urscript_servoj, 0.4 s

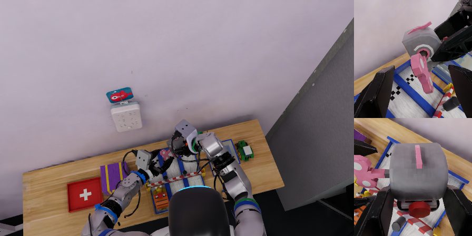R joints -61 -14 23 29 16 73 35, 353 13 145, 23 53 -82, 70 -67 -24, 50. L joints -27 45 -49 10 -66 -8 -16, 324 72 150, 70 -68 -24, -60 -73 33, 60. Camera -32 31 1159, 44 -1 -90, -5 -100 -1
servoj([-1.0645, -0.2357, 0.3979, 0.4991, 0.2851, 1.2658, 0.6062]) # right
rq_move(95) # right
servoj([-0.4739, 0.7836, -0.8621, 0.1714, -1.1569, -0.1366, -0.2783]) # left
rq_move(63) # left

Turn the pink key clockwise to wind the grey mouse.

rq_move(229) # right
servoj([-0.4557, 0.7702, -0.7850, 0.1501, -1.4979, 0.0502, -0.3099]) # left
rq_move(253) # left
